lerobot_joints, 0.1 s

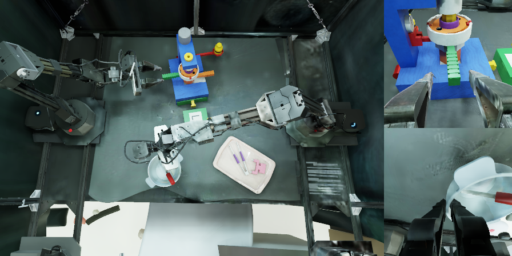R joints 13 41 -36 2 64 -4, -150 124 94, -12 32 -94, -95 -30 2, 4. L joints 41 -6 68 37 -52 -16, 153 138 129, 19 -95 -25, -98 -20 -1, 41. Camera -300 20 983, 27 -1 -96, 1 -100 1
{"right_j1.pos": 12.8, "right_j2.pos": 41.1, "right_j3.pos": -35.8, "right_j4.pos": 2.2, "right_j5.pos": 63.8, "right_j6.pos": -3.8, "right_grip.pos": 6, "left_j1.pos": 41.4, "left_j2.pos": -5.8, "left_j3.pos": 67.9, "left_j4.pos": 36.8, "left_j5.pos": -52.1, "left_j6.pos": -15.6, "left_grip.pos": 63}

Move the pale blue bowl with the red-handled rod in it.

{"right_j1.pos": 14.6, "right_j2.pos": 48.7, "right_j3.pos": -51.0, "right_j4.pos": -1.0, "right_j5.pos": 69.2, "right_j6.pos": 3.7, "right_grip.pos": 0, "left_j1.pos": 41.4, "left_j2.pos": -5.8, "left_j3.pos": 67.9, "left_j4.pos": 36.8, "left_j5.pos": -52.1, "left_j6.pos": -15.6, "left_grip.pos": 62}
